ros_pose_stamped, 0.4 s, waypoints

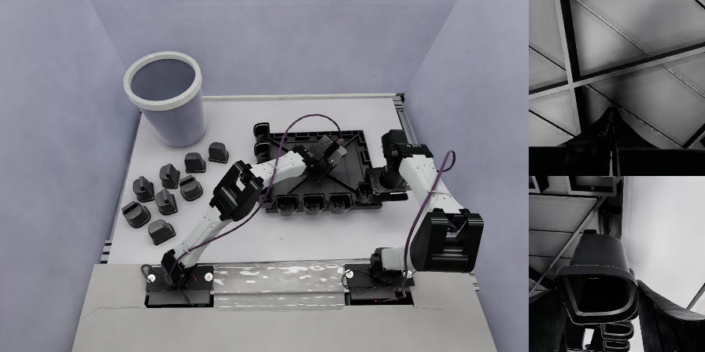R 240 -299 119, 9 -12 -99, -100 -3 -8, 60. L 351 -158 21, 33 -44 -84, -80 -60 0, 0. Camera -169 45 960, 49 0 -87, -2 -100 -1
right_pose: {position: {x: 0.2400, y: -0.2986, z: 0.1191}, orientation: {x: 0.713, y: -0.697, z: 0.072, w: 0.011}}
right_gripper: {position: 0.0601}
left_pose: {position: {x: 0.3506, y: -0.1581, z: 0.0208}, orientation: {x: 0.857, y: -0.429, z: 0.255, w: 0.128}}
left_gripper: {position: 0.0000}

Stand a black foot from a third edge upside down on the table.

right_pose: {position: {x: 0.2432, y: -0.2988, z: 0.1254}, orientation: {x: 0.712, y: -0.698, z: 0.078, w: 0.002}}
right_gripper: {position: 0.0193}
left_pose: {position: {x: 0.3380, y: -0.1416, z: -0.0009}, orientation: {x: 0.861, y: -0.431, z: 0.240, w: 0.121}}
